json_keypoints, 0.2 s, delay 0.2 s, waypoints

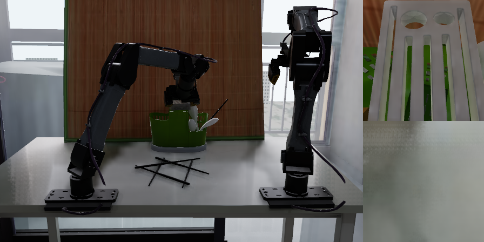R 272 -354 296, 44 2 -90, 0 -100 -2, 93. L 423 21 188, 72 14 -68, 19 -98 -1, 76. Camera -950 37 483, 97 -1 -26, -2 -100 0
{"right": {"points": [218.9, -356.8, 403.7, 272.0, -297.7, 297.5, 272.2, -410.7, 294.9]}, "left": {"points": [336.8, 3.6, 269.8, 432.2, -26.0, 187.9, 414.4, 68.0, 189.0]}}

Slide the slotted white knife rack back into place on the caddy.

{"right": {"points": [218.7, -356.8, 403.8, 271.8, -297.6, 297.6, 272.0, -410.5, 294.9]}, "left": {"points": [315.5, 19.5, 277.1, 405.4, -18.5, 195.2, 401.6, 66.9, 196.0]}}
